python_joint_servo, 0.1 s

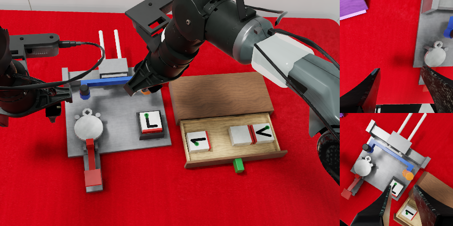R joints 31 110 -88 3 56 -11, 372 -77 141, 23 20 -95, 62 -79 -2, 41. L joints -25 103 -70 -4 59 -27, 321 145 102, 7 0 -100, 7 -100 0, 74. Camera 4 4 690, 46 -17 -87, -11 -99 13
right.servo_j([0.544, 1.920, -1.528, 0.058, 0.977, -0.196])
right.gripper.move(0.041)
left.servo_j([-0.435, 1.790, -1.229, -0.069, 1.021, -0.470])
left.gripper.move(0.074)

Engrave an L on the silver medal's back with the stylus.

right.servo_j([0.535, 1.973, -1.607, 0.022, 1.024, -0.128])
right.gripper.move(0.042)
